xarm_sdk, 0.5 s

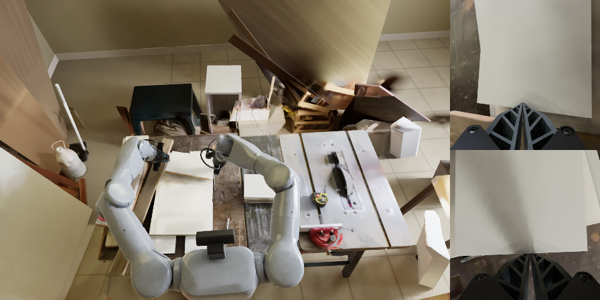R 551 0 67, 17 24 -96, 96 -28 10, 0. L 610 247 75, 31 -36 -88, -89 21 -40, 0. Camera -184 -30 1271, 57 -2 -82, -6 -100 -2
right.set_servo_cartesian([551.2, 0.0, 66.8, 174.1, -16.2, 75.4])
right.set_gripper_position(0)
left.set_servo_cartesian([610.1, 246.9, 74.7, -155.4, -14.8, -110.2])
left.set_gripper_position(0)

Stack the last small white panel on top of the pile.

right.set_servo_cartesian([522.9, -72.2, 90.4, 174.2, -17.7, 78.9])
left.set_servo_cartesian([570.1, 150.1, 92.9, -154.8, -16.4, -109.3])
